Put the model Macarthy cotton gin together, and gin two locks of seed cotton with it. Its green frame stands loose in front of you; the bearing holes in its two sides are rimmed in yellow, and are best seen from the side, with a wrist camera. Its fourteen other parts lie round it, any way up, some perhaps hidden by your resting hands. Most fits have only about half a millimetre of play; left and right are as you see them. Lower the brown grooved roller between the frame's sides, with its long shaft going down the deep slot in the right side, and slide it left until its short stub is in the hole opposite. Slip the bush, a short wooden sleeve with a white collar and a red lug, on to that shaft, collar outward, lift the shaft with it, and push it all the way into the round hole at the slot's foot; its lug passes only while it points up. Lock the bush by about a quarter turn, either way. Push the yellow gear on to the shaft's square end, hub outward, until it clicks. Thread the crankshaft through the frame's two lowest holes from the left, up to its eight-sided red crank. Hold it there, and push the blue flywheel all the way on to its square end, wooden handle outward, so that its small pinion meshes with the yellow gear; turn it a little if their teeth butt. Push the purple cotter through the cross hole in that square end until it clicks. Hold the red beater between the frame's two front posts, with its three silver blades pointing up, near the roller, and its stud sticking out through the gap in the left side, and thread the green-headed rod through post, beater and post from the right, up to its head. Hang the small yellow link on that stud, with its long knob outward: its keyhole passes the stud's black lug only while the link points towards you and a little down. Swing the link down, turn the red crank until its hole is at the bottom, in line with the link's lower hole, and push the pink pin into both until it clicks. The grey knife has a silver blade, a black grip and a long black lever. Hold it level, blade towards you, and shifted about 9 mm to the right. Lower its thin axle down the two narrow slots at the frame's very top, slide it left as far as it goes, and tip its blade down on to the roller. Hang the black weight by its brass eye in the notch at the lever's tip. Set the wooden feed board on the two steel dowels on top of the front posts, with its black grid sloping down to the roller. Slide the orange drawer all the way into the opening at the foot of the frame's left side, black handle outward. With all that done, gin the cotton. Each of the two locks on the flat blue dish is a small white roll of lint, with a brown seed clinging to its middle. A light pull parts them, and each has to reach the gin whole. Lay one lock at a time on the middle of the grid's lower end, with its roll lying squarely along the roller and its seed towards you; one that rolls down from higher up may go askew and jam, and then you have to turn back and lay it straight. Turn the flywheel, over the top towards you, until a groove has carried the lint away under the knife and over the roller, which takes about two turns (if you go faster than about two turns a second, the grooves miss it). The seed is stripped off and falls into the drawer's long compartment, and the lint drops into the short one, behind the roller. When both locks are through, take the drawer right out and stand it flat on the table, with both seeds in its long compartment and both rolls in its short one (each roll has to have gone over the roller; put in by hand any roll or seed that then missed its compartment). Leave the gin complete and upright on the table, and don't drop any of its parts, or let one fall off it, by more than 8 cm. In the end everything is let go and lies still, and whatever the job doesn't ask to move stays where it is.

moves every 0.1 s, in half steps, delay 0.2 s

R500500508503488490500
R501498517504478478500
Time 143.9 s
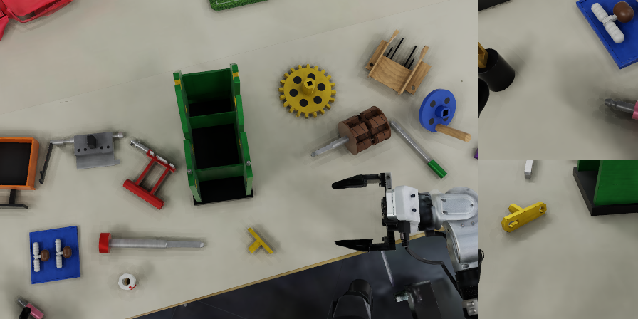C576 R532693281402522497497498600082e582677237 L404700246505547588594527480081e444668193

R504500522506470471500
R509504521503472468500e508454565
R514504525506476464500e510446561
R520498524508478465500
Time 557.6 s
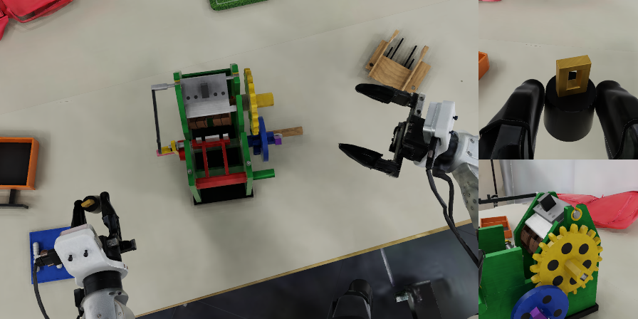C576 R532658308405490529529501596080e585666249 L447678285477525594597495525025e455683202

L571494529490530499490
L568496524487528501490
L561496520487526502490e479480544
L556498516487524502490e480478540
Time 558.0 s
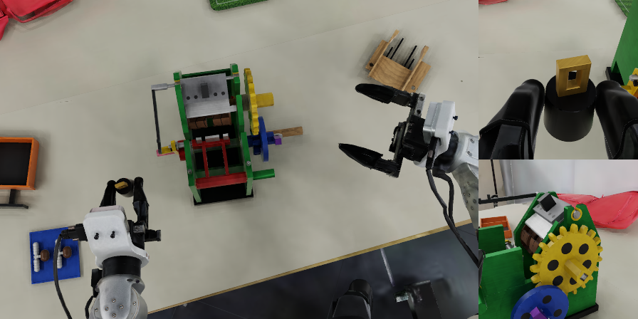C576 R532658308405490529529501596080e585666249 L457674289491527596599497510025e452682210

L543502510489518501490
L536502512492518500490
L525500515493518502490
L520500516494518500490
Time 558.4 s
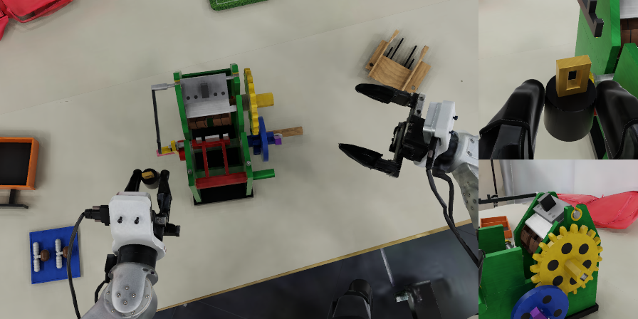C576 R532658308405490529529501596080e585666249 L466672292503532595600501497025e449678217

L517502513494516500490
L513500512496512499490
L507500512496510499490
L502502515499510498490
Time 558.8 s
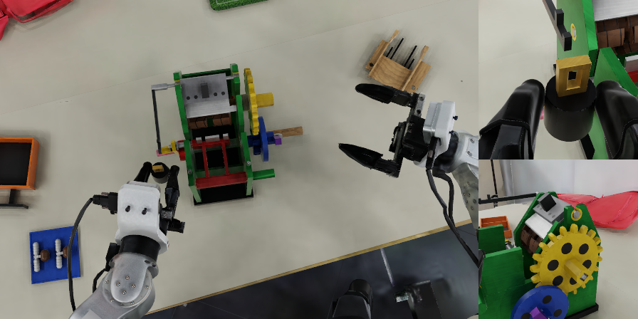C576 R532658308405490529529501596080e585666249 L469672294511535593599503487025e447676220

L497502518499510498490
L493498519501508498490
L494496515
L495496511
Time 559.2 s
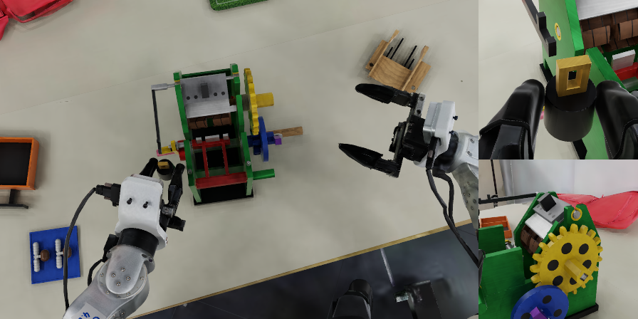C576 R532658308405490529529501596080e585666249 L471672295519536591598503478025e446674220

L495494509
L495494509
L494494507
L494496507
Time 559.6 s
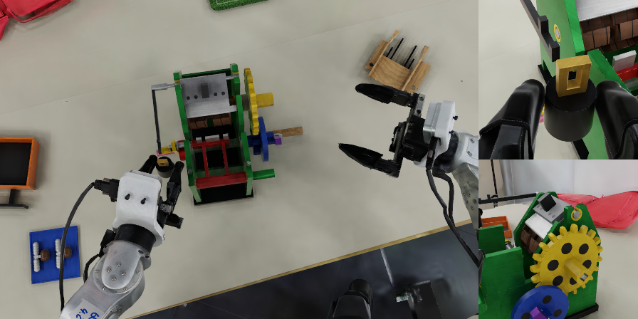C576 R532658308405490529529501596080e585666249 L471672296521537591597503476025e446673221

L496496505
L496496505
L499498502
L499500502
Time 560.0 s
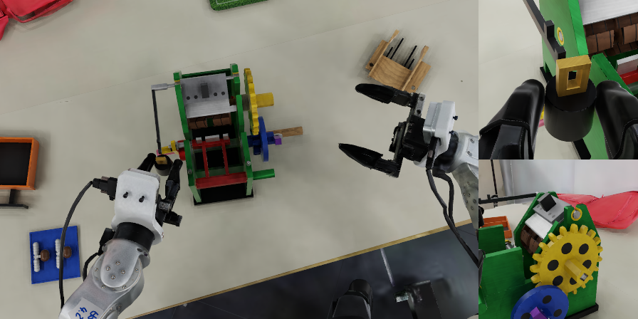C576 R532658308405490529529501596080e585666249 L470672297520536591597502477025e446673221

hold
hold
hold
hold
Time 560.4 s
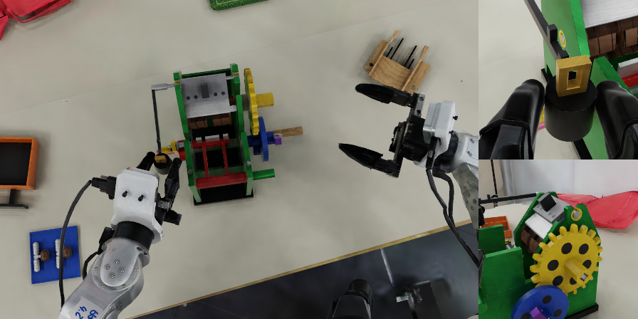C576 R532658308405490529529501596080e585666249 L470672297520536591597502478025e446673221

L500500500
L499500502502500499490
L499500504
L496500505
L499504504
L498502506
L500500506
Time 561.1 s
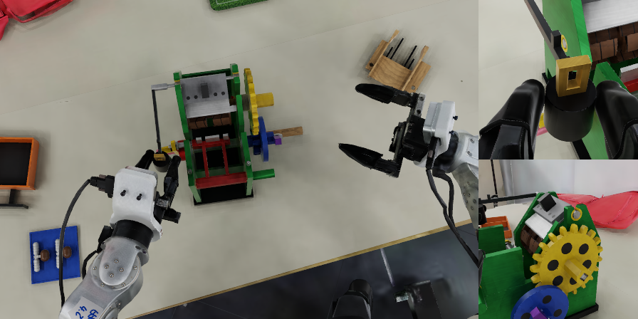C576 R532658308405490529529501596080e585666249 L470672298520535592598502478025e446674221

L500500506
L500502506
L500502506
L498502508502492501490
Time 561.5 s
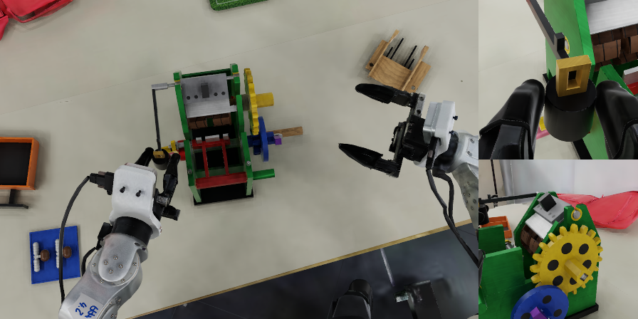C576 R532658308405490529529501596080e585666249 L469672298520535592598502478025e446674222

L498500508502486501490
L500498508502482501490
L499500504499482502490
L499502504498488501490
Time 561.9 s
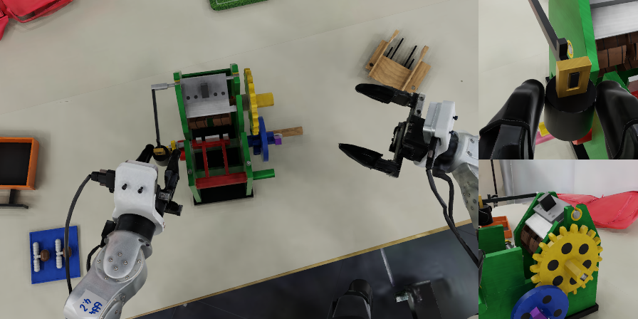C576 R532658308405490529529501596080e585666249 L469672300516534593598501483025e447675223

L499502504498494501490
L499502504
L499504504
hold
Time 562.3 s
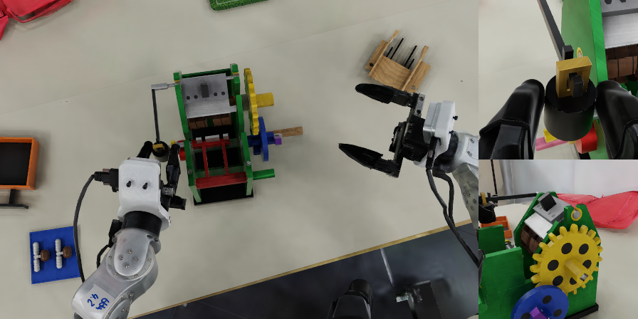C576 R532658308405490529529501596080e585666249 L469671301509534594599501490025e450676226

hold
hold
hold
L502502499
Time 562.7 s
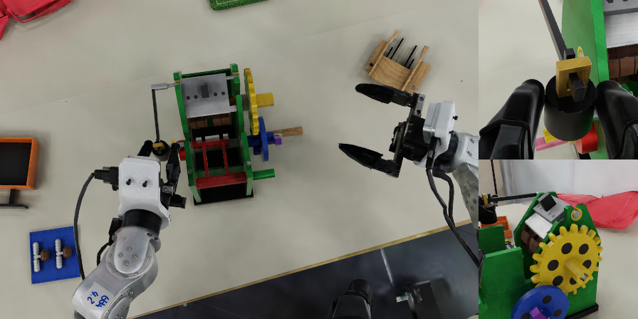C576 R532658308405490529529501596080e585666249 L469672302509534593599501490025e450676226

L502506499
L500508500
L502508501
L498506499
L498506499
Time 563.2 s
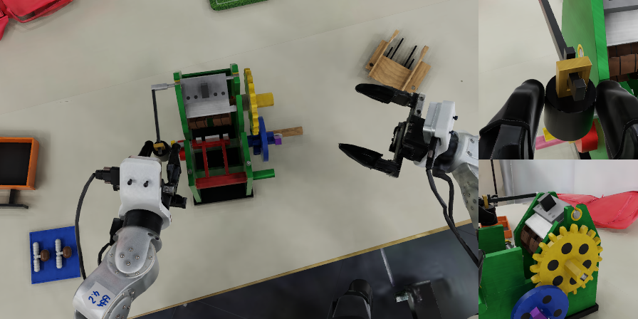C576 R532658308405490529529501596080e585666249 L469672302509534593599501490025e450676226

L501504498
hold
L501502498500500500516
L501502498500502500516
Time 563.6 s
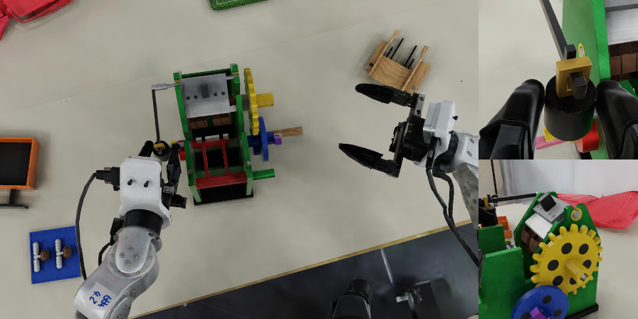C576 R532658308405490529529501596080e585666249 L469673302509534594599501490025e450676225

L500500500500500500513
hold
hold
hold
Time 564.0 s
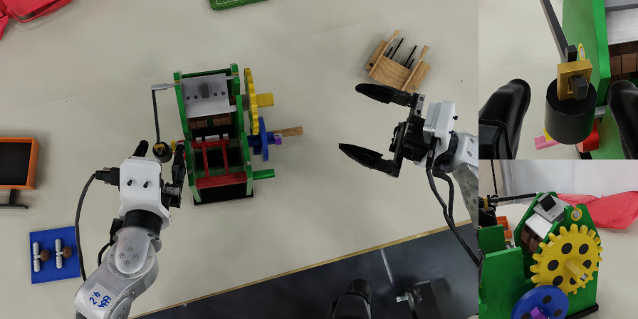C576 R532658308405490529529501596080e585666249 L469673302509534594599501490039e450676225

hold
R500510506504494485469 L500482479
R501522511509488469469 L498464458
R504534516510486457481 L498452443510504488500
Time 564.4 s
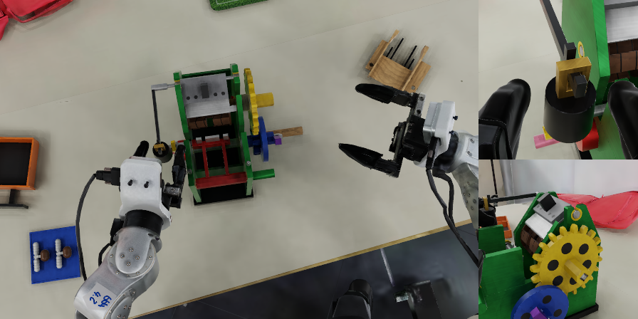C576 R532658308405490528528500596069e585665250 L468673301508535594600502491039e449676224

R508542517509488455500 L496456443517506478500
R512540516509488453500 L493464452525504472540
R518542516507490452500 L496460463532504470540
R524538517507492452500 L493466467536506477529
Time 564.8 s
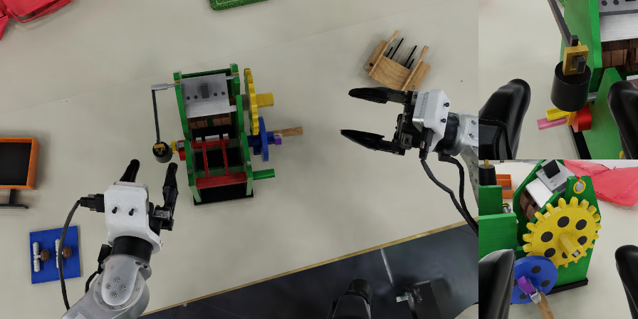C576 R532662311403513520518487598050e583661256 L467666291513527595599492489053e450678217

R529538517507492452500 L485464466541506487510
R530532517509494453500 L487466467541512503500
R532532518509494453500 L488464469540516513500e509496434
R530528517512494451500 L492468471536520521500e501488446
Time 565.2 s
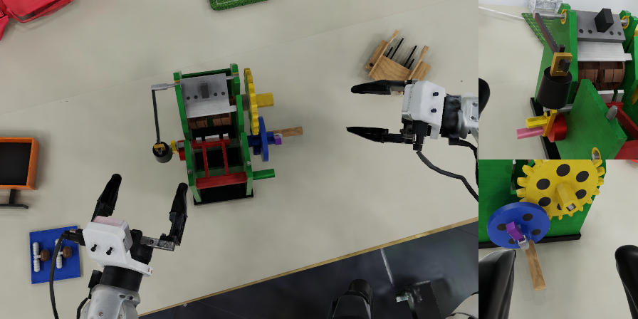C576 R535667314409538515507478597050e582656260 L466663285520506598597483482081e453682205

R529528517512492451500 L492474471533520522500
R527526516514492452500 L493484481520512516500
R526526518515492454500 L495492490510506509500
R524528517515490454500
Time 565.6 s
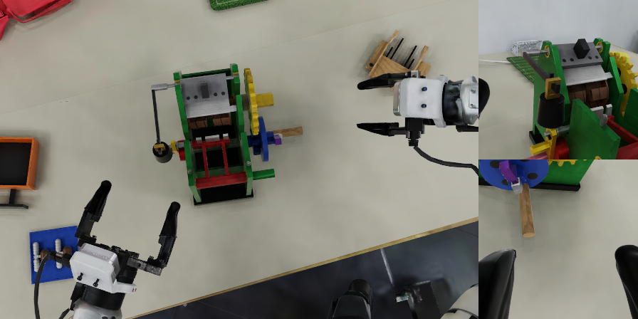C576 R539671317421560515495469595050e580652264 L465658281530490595595499469081e455682197

R522526517515490454500e490474512 L498504499
R518528516515490454500e491474510 L498506499
R518530516515488454500 L498506499
R518532516515488454500 L500506500
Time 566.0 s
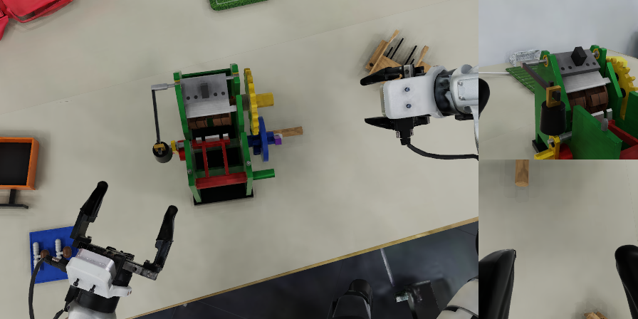C576 R541673319436575517482463591050e578649266 L465657281532489594595501468081e455681197

R518528518517488455500
R514528516515486456500 Le492490491
R512526516515486456500 Le490490491
R516528517515486456500
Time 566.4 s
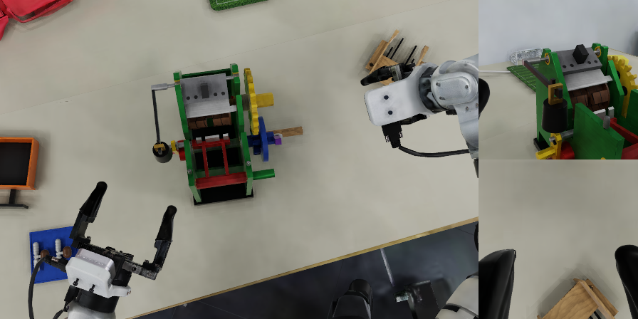C576 R544678322456587520465462586050e576646268 L465658281532489594595501468081e455681196

R520530518515488454500
R517528520515486454500e487488509
R522528519515488454500e489488509
R526530518515490454500
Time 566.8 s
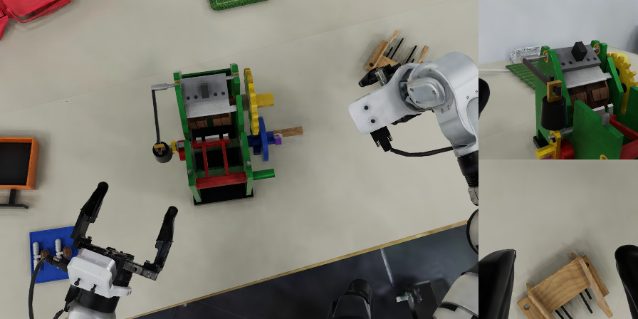C576 R546683325479594526447467578050e573646269 L465658281532490594595501468081e454680196

R532534518514492452500
R527526520518490453500
R529524523518490453500
R529520523519492456500
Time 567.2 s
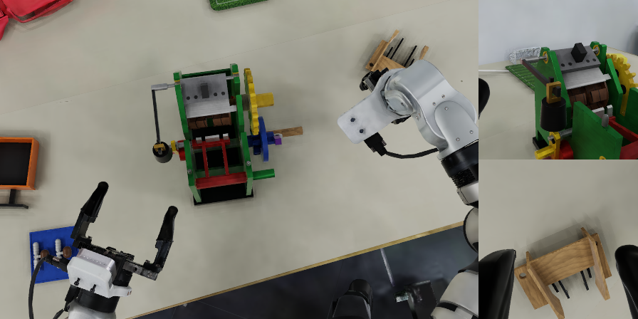C576 R551690327503595532434478572050e572645271 L465658281532489594595501468081e453680196

R527518522518492457500
R520508518515496471500 Le491490493
R516508515517494471500 Le491490493
R516508517518494472500
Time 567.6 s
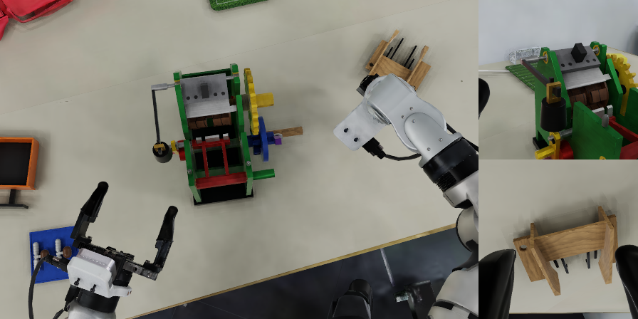C576 R554694329522589541426488566050e570647271 L465658281532490594595501468081e453680195

R512506516518492472500
R507502519521490471500
R505500520524488467500
R503498518520490474500
